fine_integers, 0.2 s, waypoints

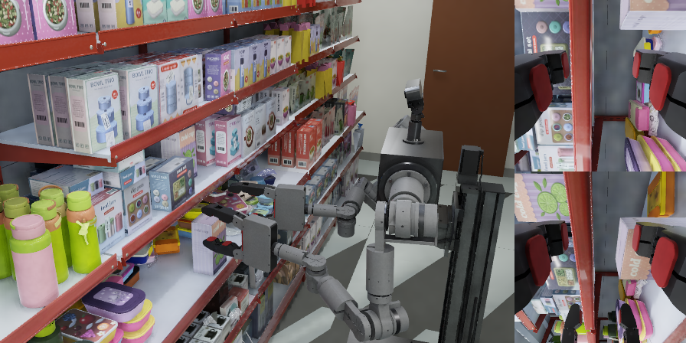R 735 -89 -54, 99 10 0, -1 1 -100, 106. L 750 127 -55, 95 -31 0, 2 4 -100, 106. Base. Camera 62 1697 774, 29 -89 -34, -95 -30 0
73485,-8853,-5415,-12488,11432,-11211,10600,75027,12683,-5516,-10061,14484,-14128,10600,0,0,0

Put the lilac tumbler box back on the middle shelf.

73404,-9119,-6410,-12488,11432,-11211,10600,74971,12293,-6561,-10059,14486,-14131,10600,-3,2,-2
